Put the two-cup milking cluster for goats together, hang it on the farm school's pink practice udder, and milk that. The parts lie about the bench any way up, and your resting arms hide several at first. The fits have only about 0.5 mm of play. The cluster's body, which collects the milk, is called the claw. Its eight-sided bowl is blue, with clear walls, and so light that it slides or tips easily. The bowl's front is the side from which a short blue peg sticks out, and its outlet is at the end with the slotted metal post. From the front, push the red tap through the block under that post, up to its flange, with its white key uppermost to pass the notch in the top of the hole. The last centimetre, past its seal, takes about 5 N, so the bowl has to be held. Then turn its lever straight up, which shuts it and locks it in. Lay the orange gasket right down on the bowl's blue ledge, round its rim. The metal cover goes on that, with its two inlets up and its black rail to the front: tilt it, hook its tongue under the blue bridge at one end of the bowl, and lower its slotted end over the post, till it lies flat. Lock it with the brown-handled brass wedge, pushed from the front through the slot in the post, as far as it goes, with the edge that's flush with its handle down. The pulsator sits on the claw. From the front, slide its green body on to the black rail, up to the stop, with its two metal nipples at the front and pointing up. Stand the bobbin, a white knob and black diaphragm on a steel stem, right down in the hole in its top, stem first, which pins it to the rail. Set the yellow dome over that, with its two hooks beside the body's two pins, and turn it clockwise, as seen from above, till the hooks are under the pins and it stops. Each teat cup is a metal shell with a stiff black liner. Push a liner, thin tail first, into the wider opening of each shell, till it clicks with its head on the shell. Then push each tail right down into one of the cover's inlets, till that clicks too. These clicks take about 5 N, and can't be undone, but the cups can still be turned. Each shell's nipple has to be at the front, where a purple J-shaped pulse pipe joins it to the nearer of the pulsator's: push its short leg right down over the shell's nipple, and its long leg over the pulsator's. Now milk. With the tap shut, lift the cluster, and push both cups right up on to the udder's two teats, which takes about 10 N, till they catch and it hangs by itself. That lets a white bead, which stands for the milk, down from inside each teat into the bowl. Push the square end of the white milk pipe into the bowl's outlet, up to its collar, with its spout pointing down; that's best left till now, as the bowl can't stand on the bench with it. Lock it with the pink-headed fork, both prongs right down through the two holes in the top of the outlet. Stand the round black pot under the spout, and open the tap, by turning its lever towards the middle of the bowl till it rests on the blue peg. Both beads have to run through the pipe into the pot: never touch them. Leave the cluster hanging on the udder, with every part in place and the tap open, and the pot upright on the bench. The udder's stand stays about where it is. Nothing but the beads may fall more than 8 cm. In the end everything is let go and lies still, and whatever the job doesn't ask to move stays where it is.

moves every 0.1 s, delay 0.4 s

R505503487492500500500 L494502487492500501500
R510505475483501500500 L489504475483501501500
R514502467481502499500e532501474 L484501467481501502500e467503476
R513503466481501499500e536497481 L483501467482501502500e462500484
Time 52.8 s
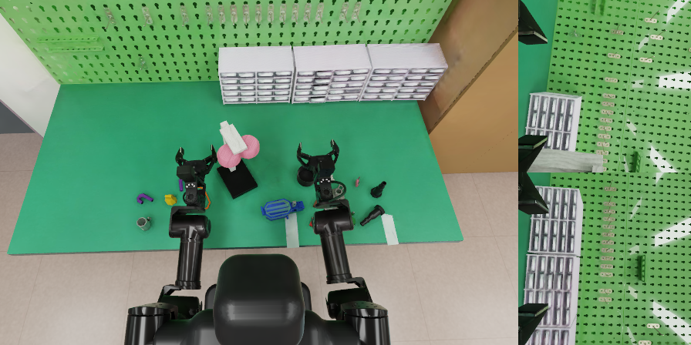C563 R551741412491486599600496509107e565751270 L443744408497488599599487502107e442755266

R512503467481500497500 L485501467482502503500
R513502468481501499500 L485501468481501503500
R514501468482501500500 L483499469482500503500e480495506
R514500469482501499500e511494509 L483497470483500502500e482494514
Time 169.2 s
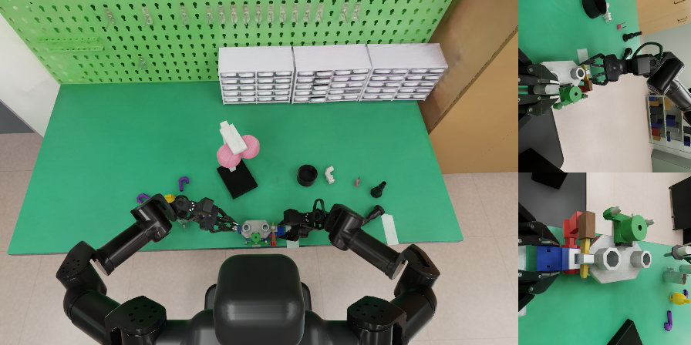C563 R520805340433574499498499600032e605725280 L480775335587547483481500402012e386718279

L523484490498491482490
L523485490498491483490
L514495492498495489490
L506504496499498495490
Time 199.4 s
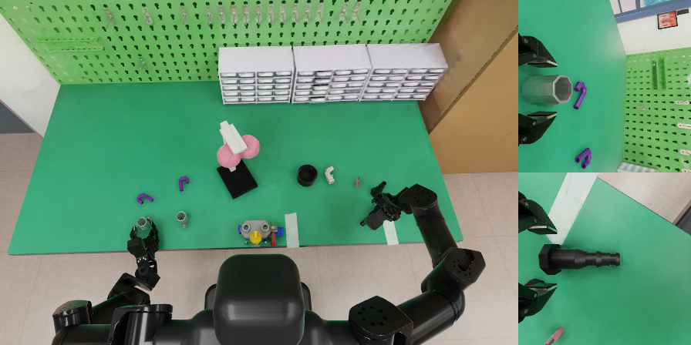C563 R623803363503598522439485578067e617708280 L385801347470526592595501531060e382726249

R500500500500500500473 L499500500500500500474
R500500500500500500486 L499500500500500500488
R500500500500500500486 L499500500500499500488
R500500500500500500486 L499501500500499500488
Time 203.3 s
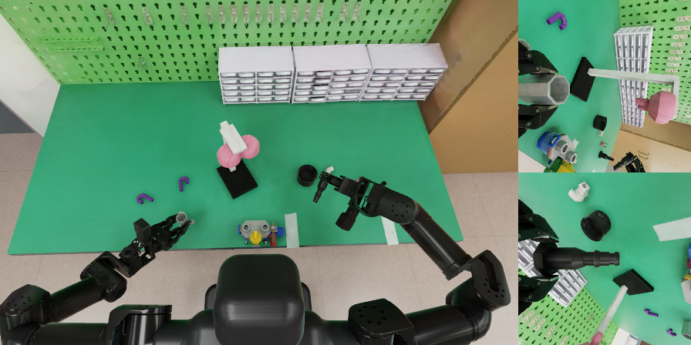C563 R558752376448557563425434498045e625697269 L434771342564532570576484438037e369695251

R477480494507494503490 L520490497498511499490
R471474493509492504490 L524486498499513498490
R482485495506495503490 L514489501500507498490
R483485494506495503490e499506498 L515491501500507499490
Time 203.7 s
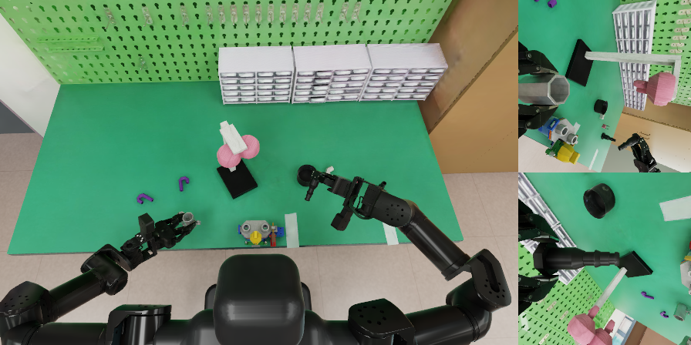C563 R549744375440549564428432484045e625697269 L441768341573532560567482428037e369695252

R477480491508493503490 L520490497498511499490
R471478489509492504490 L524485498499513498490
R471478488509491504490 L524485499499513498490
R472477487509491504490 L525486499498513498490
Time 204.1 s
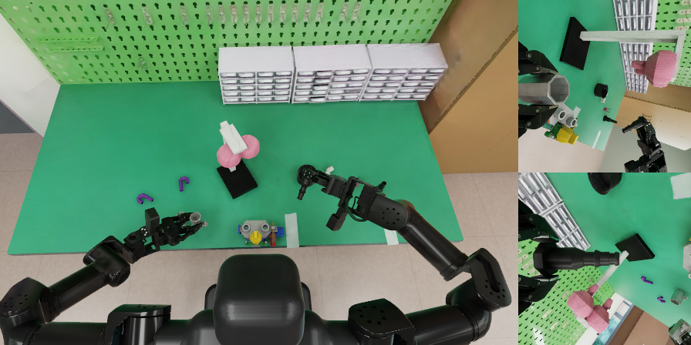C563 R541736373433539563433431471045e625697269 L448765340581532548556478420037e369696254

R474477488509492504490 L524486500498512499490
R473477486510492504490 L524485499499512499490
R472477484510491504490 L526484498498513498490
R475480485509492504490 L525486499498512498490
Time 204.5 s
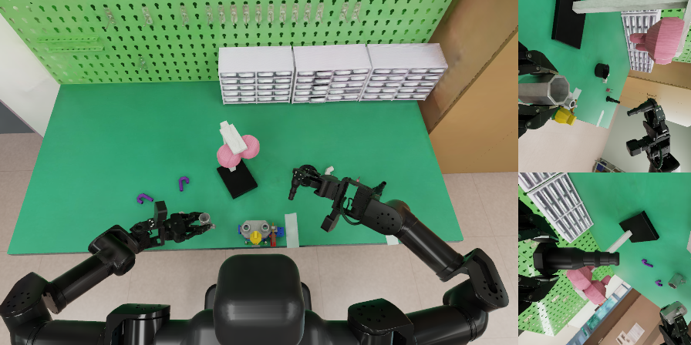C563 R531728368424528559441433456045e625699269 L457761338589532531540474412037e370699256

R476480485510492504490 L525486500498512499490
R474480482510491504490 L526485498497514499490
R476482483509492503490 L524485499498512499490e514520518
R476483482510492503490 L525485500498512499490e516519520
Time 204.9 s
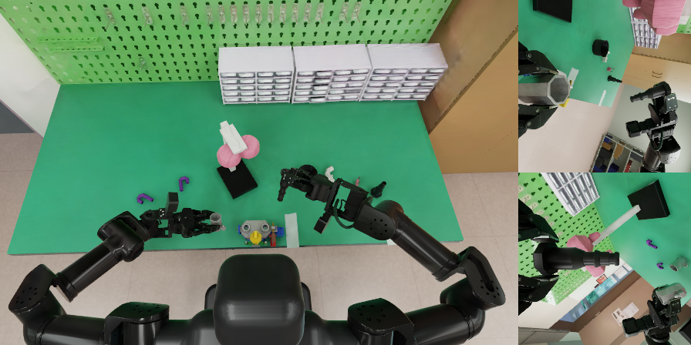C563 R520719363416516552450437440045e624701270 L467757336594532513523469408037e373704262

R474482479511491504490 L527485498496513498490
R477486481508492504490 L524486499497511499490
R484501484504495502490 L525487499497511499490
R490510488502498501490 L526487498496512499490
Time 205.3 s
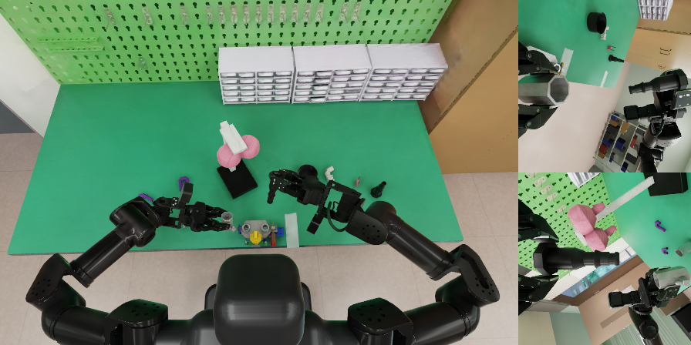C563 R511712357410505544461445426045e623703272 L476752334595531494506464407037e378711269

R492513488 L525487498497511499490
R495508492 L514492500499506500490
R498503496 L511494500499505500490
L511495499498506500490
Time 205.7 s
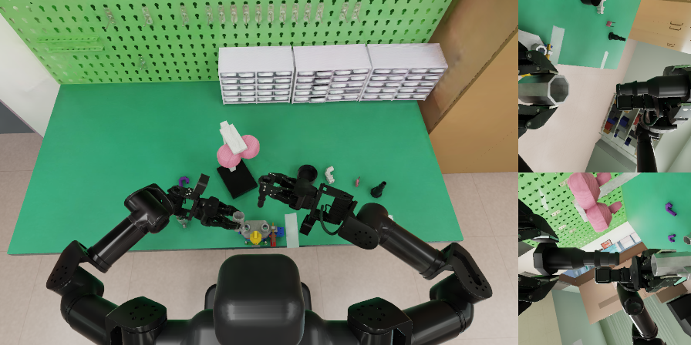C563 R504708350407498536469452418045e621706273 L486747333593529476489458410037e384716279

L513494499498506500490
L510495499499505500490
L508496500499504500490
L507497500499503500490
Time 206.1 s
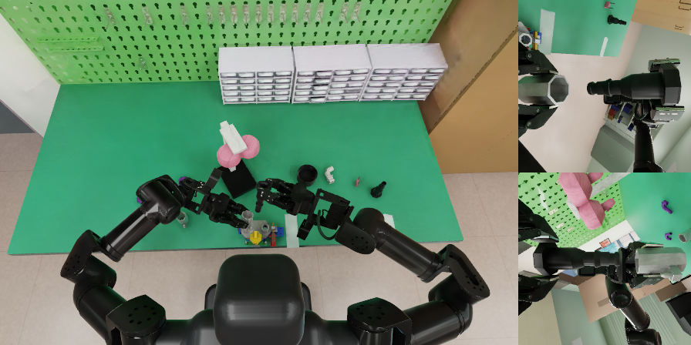C563 R502711348407497536470452418045e621707273 L493744332590527465480455413037e390718286

L507496500499503500490
L507496499499503500490
L506497499499503500490
L503499500
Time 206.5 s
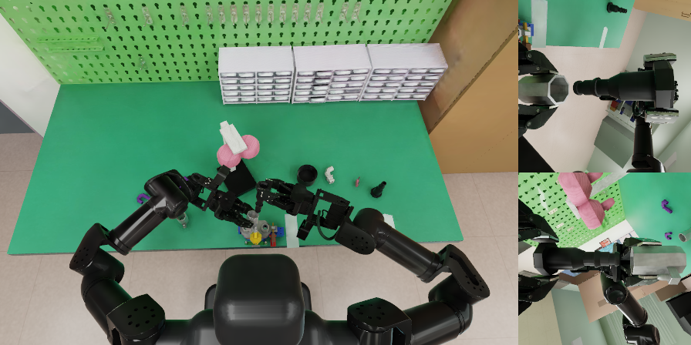C563 R502711348407497536470452418045e621707273 L496743331587526459474453416037e394718291

hold
hold
hold
hold
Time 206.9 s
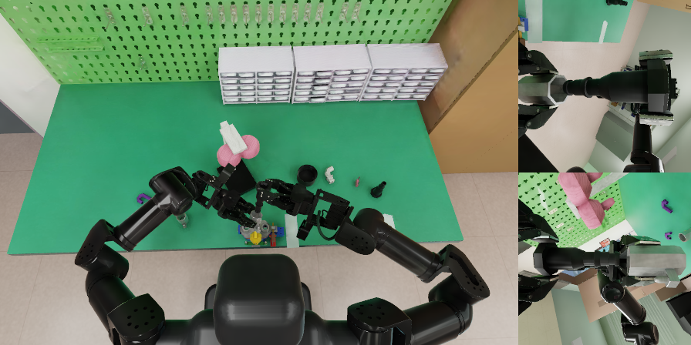C563 R502711347407497536470452418045e621707273 L499741331585526455471451418037e397718293

R501502498501499501490
R501503495502499502490
R500507496
R499510495
R496517491
R494524488
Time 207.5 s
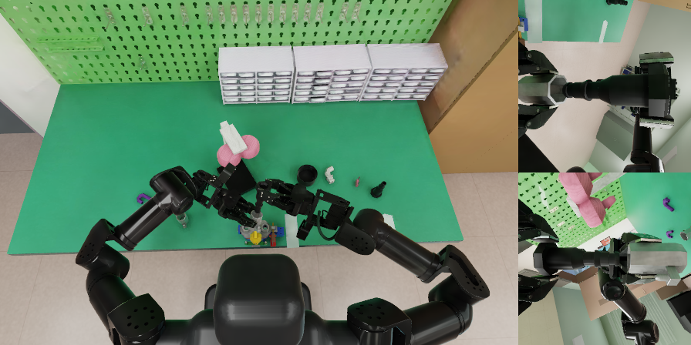C563 R502711347406495535471452417045e621708272 L499741331585526455471451418037e397718293

R493528485
R493528485
R493526486
R494523488
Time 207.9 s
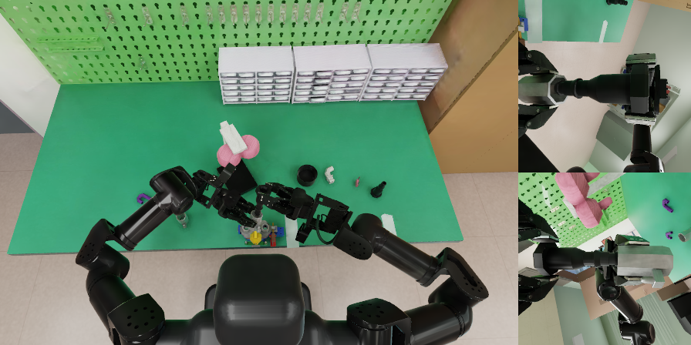C563 R502715345407495535471453416045e621709271 L499741331585526455471451418037e397718293

R496514494
R497512495
R497513494
R496514493
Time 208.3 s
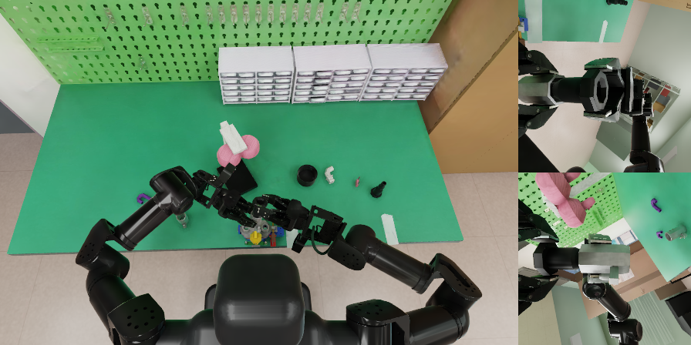C563 R499725340406495535471453416045e620713268 L499741331585526455471451418037e397718293

R497509495
R498507497
R498507497
R498508496
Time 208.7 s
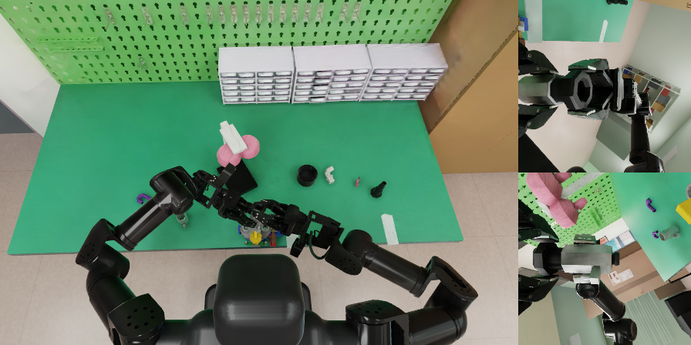C563 R498729337406495535471453417045e619715267 L499741331585526454471451418037e397718293

R498509495
R497511494
R497513493
R497511494
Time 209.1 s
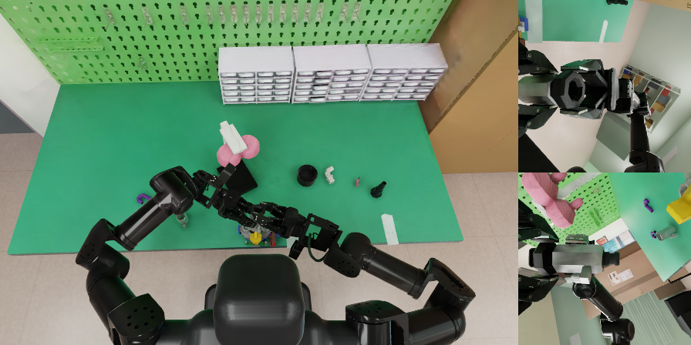C563 R498731337407494535471453417045e618717267 L499742331585526454471451418037e397718293

R497511494 L501498500
R497509495 L501498500
R499505497
R499505497
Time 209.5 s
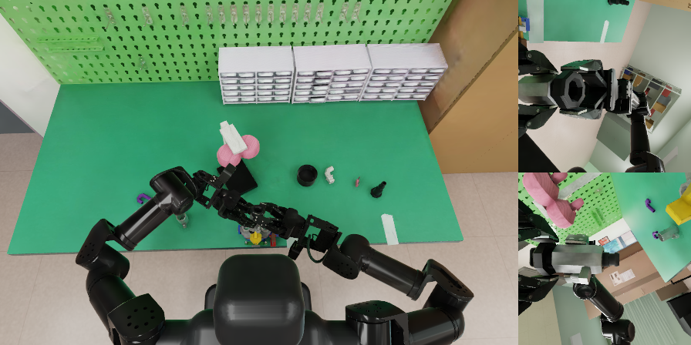C563 R498732336407493536471453416045e618717266 L499742331585526454471451418037e397718293

R499505497
R499504497
R499504498
R499504498
R499504498
R499503498
R499503498
R499503498
R499503498
R499503498
R499503498
R499503498
R499503498 L500499500500500499515
R499503498 L500500500500500499515
L499502500500500501512
hold
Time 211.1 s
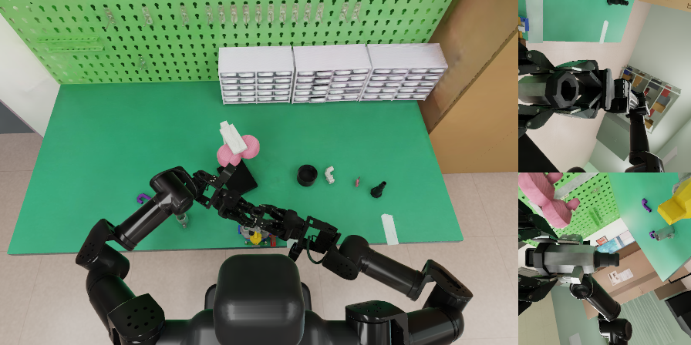C563 R497734336407494535471453417045e618718266 L499742331585526455471451418037e397718293

hold
hold
hold
L487497507
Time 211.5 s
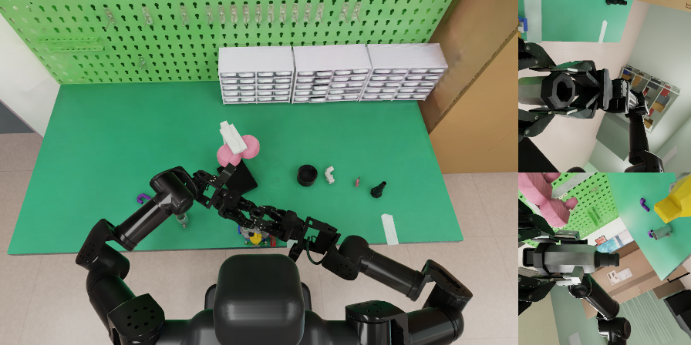C563 R497734335406495535472453417045e618718266 L499741331585526455471451418050e397718293

L474493514
L477494515
L482511511504496501500
R501496501 L482529507507495501500
R500496501 L481533504505495501500
R512505500503503498490 L484535502505495502510
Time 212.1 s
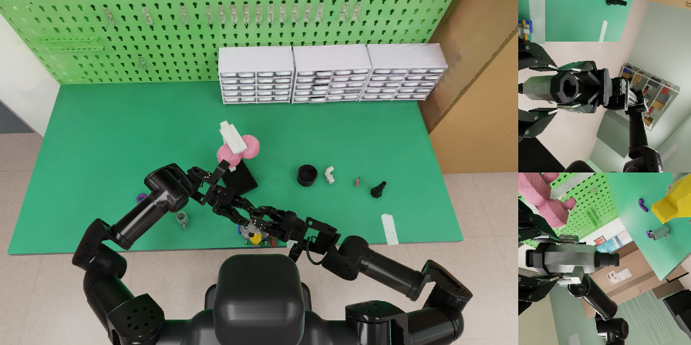C563 R497736335406495535472452417045e618718266 L493739334585525454470452418050e395716293

R524512498506506496490 L485538501507494502510
R530519496506507494490 L484541499507493502507
R518514495503504496490 L489528498503496502500
R509514499503504496490 L489528498503496501510
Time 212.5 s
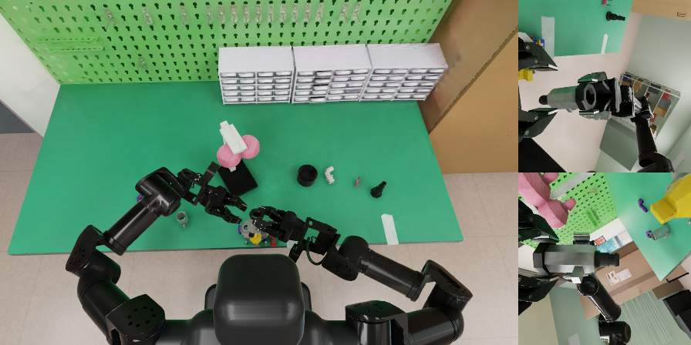C563 R498735335407495535471453417045e618717265 L487746337588529462474461412052e392717288

R506514504506506495490 L488533500507495501510
R506517505506507495490 L484543498506494502507
R503511502503504497490 L490528497503496502500
R499510503504504497490 L491529497503496502509
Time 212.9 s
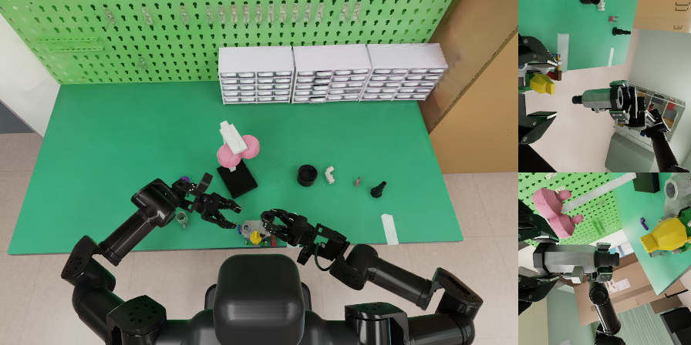C563 R506740334409497542462462416045e621714261 L483758338590534471481470407061e389720282

R497510506507506496490 L491534500507495501509
R495512506507507496490 L489544498506494502506
R496508503504504498490 L494530496502497501500
R495507502504504498490 L501528496502497501500e507514492
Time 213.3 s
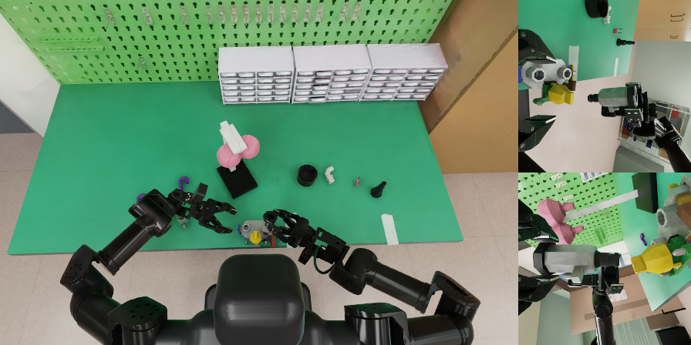C563 R508745336413500549453472416045e621716260 L479768339591537480487479403070e388722278

R495508505506507496490 L505534499506496501500
R494509504506507496490 L506539497505495501500
R495506502504504498490 L503528496502497501500
R496505501503503498490 L505522496501498501500
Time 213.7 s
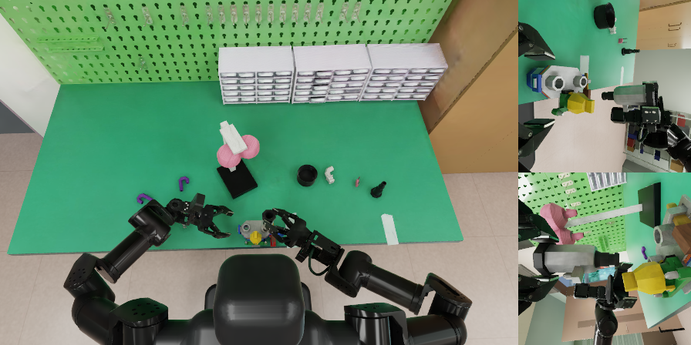C563 R507749339417499556445483418045e618720260 L477780339591539489493488401077e389726275

R498504501504503498490 L506521498501498501500
R498505500504503498490 L507521496501498501500
R498505500503503499490 L505518497
R498503499 L504515497500499501500
